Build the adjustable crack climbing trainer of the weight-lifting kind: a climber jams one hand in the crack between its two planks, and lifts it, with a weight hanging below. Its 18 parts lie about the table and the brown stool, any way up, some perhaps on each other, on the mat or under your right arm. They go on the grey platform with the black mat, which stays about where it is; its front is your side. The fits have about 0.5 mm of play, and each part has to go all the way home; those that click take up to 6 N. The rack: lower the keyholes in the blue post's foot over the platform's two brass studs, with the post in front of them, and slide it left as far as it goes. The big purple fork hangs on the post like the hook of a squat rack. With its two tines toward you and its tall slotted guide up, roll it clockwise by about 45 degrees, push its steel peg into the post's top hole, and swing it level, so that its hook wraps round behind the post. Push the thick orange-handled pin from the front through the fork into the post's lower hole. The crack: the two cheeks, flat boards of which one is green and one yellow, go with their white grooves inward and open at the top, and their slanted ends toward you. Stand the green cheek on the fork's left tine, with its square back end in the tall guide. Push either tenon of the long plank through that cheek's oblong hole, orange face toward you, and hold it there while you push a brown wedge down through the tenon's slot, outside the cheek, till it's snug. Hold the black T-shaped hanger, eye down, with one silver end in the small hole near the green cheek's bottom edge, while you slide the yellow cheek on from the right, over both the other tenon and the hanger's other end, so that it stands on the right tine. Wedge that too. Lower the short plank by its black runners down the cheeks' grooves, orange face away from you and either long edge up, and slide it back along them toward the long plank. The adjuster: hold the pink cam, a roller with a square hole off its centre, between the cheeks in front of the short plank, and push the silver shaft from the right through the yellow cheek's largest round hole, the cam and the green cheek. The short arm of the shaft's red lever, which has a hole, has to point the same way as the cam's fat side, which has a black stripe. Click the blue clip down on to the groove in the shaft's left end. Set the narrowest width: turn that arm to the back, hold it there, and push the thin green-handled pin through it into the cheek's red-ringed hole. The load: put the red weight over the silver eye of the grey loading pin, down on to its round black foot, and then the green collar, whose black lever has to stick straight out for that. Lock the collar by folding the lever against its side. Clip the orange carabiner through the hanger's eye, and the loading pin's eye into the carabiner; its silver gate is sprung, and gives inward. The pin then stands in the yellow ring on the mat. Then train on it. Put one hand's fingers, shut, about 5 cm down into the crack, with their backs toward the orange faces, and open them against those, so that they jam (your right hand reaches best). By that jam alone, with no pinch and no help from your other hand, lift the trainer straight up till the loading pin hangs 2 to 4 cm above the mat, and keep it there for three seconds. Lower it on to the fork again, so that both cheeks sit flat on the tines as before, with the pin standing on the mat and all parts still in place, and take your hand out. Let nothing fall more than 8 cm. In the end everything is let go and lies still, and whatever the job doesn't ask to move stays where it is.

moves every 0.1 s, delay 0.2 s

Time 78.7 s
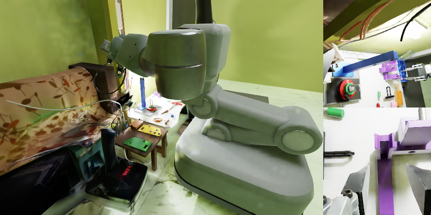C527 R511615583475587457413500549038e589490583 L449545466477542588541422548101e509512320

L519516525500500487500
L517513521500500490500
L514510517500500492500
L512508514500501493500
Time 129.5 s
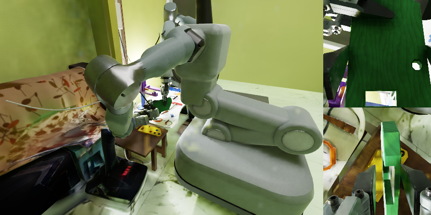C527 R504600457498595470520471406025e516476553 L498599456553509584524594475074e475524336

R499504498
R499504499
R500503499501499500475e498513504
R500502500501499500475e499512504
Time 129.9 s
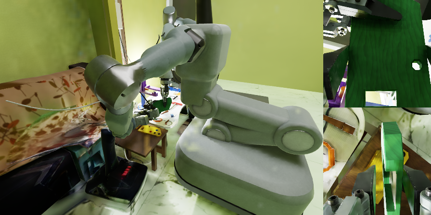C527 R504601456498595470520471406025e515481555 L498599456553509584524594475074e475524336

R500500498499500500485
R499500500500501500491
R499500500500501500491
R499500500500500500491
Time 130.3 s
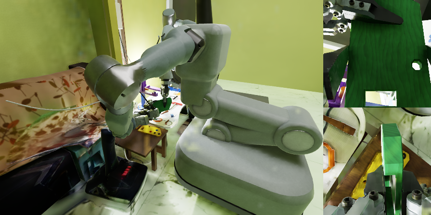C527 R505602456498596471521472406010e514484555 L498599456553509584524594475074e475524336

hold
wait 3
L499500500500500500514
L499500500500500500514
L500500500500500500513
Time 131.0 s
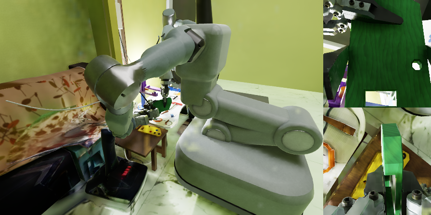C527 R505602456498596471521471406010e514484555 L498599456553509584524594475074e475524336

L500500500500500500505
hold
hold
hold
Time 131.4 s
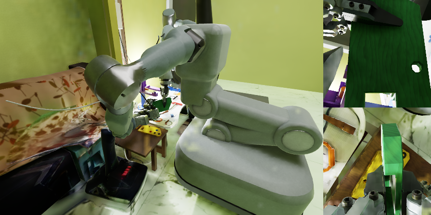C527 R504602456498596471521471406010e514484555 L498599456553508584524594475087e475524336

L496500495
L494499491
L493501492
L493501493
L494500493
L494501493
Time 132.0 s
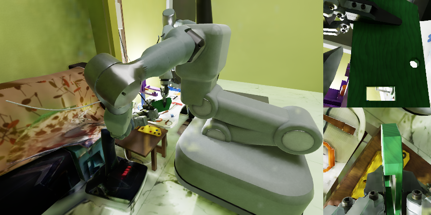C527 R504602456498596471521471406010e514484555 L496598454554508584524594476087e476523335

L495501493
L494501493
L494501493
L496501495
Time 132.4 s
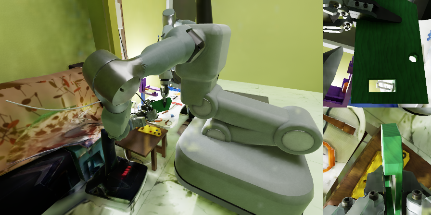C527 R504602456498596471521471406010e514484555 L495598451554508584524594476087e475521335

L498502498
L499501499
L499501499
hold
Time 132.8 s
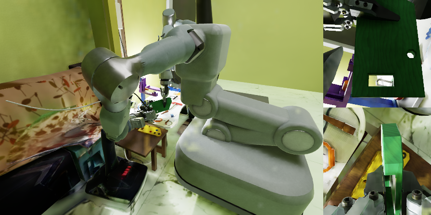C527 R504602456498596471521471406010e515483556 L494598450554508584524594476087e476518335

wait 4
R494480512503508501491 L496486485500493501500
R488460524506515503491 L493472470500487502500
R481453528507517505491 L496464467499485502500
R483458528507517505491 L500461477499485503500
R482464529507517505491e527477507 L501462494498485505515
R482468529507517504491e524480505 L504464507497486507515
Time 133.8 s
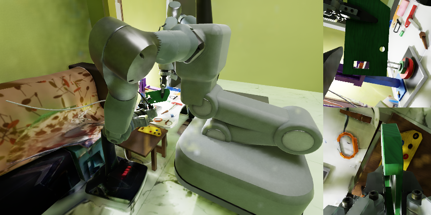C527 R500588466491598480501480402010e524472558 L490588439537511592524595479087e487503328

R483472528507518504491 L504463524497490509511
R481473529507518505491 L501464535495493511500e523463504
R483478526506516504491 L496468538497499510500e508480504
R485484523505514503491 L496475534498505507500
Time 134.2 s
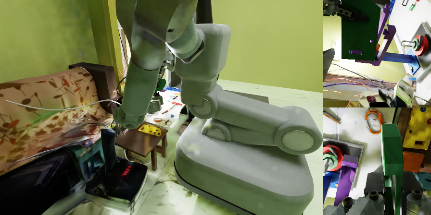C527 R494576478482598494477490403010e532464559 L488575442517521596516596476101e502486325

R487488520505512503491 L491481529498506506500
R488492520505512503491 L483485525500508504500
R489496520505513502491 L476490522501509502500
R490498519504512502491 L471495518500508502500
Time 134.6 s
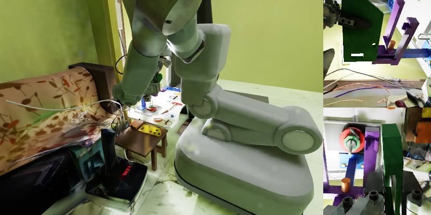C527 R489570487478597506459496409010e536459558 L485566455519527594506596472101e503484325

R493498511502507501491 L481497511500505501500e480515504
R498499505 L484499508501504500500e481513505
R499499501 L487502508501504498500
Re501494496 L485502508501503499500
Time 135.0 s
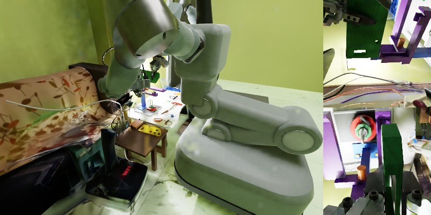C527 R486570493477596513447499415010e536457556 L477564461528527592502596472101e494494326

Re501494495 L487502506501503499500
L489500506
L491500505500502500500
L494500504
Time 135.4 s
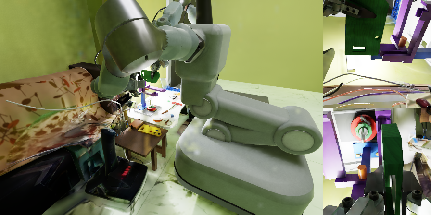C527 R486569493477596513447499415010e537456555 L472565464533525591503596473101e488501327

L495501504501502499500
L495501503
L495501503
L497501502500502499500
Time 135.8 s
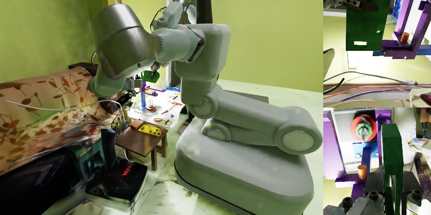C527 R486569493477596513447499415010e537455555 L469565466534524591502596473101e485503329

Le490493506
Le493493505
hold
hold
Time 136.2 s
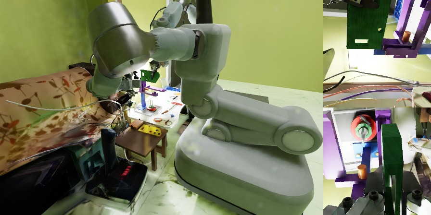C527 R486569493477596513447499415010e537455555 L468565466535524591502597474101e482502330

hold
hold
R500503500
R500505499
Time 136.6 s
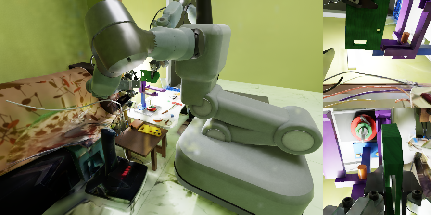C527 R486569493477596513447499415010e536455555 L468565466536524590502596474101e481502331

R501506499 Le497496502
R501506498 Le497496502
R501507499
R501507500
R501506500
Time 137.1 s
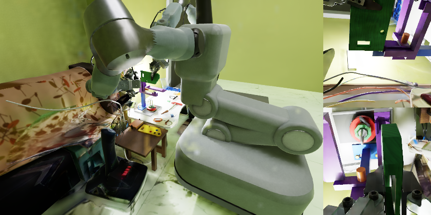C527 R485571492477596513447499415010e535456555 L468565466536524590503596474101e481501331

R501506500
R501506500
R501505500
R501503499
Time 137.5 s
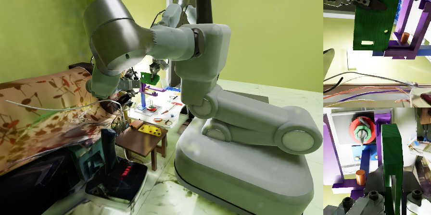C527 R485574492477596513447499415010e534457555 L468565466536524590503596474101e481501331

hold
hold
hold
hold
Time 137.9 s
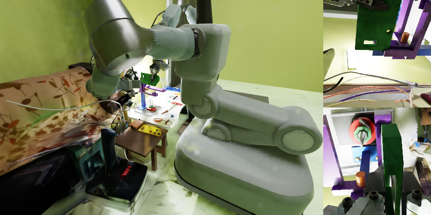C527 R486575492477596513447499415010e533457554 L468565466536524590502596474101e481501331

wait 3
R499507501501500500491
R499514501
R500517501
R499517501
R499517501
R499515501
